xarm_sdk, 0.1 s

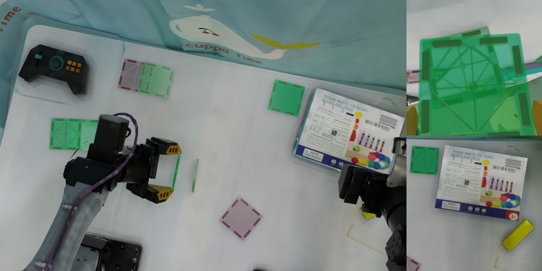R 279 -271 303, 47 0 -89, 3 -100 2, 93. L 217 95 90, 12 -74 -66, 98 -1 18, 74. Camera 220 32 1087, 9 1 -100, 20 -98 1
right.set_servo_cartesian([279.3, -270.7, 303.2, 178.9, -27.7, 2.2])
right.set_gripper_position(850)
left.set_servo_cartesian([217.2, 94.6, 90.2, 164.4, 46.5, 78.3])
left.set_gripper_position(674)

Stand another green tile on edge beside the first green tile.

right.set_servo_cartesian([279.3, -270.7, 303.3, 178.9, -27.7, 2.2])
left.set_servo_cartesian([212.8, 89.8, 88.1, 170.3, 49.1, 83.2])
left.set_gripper_position(567)
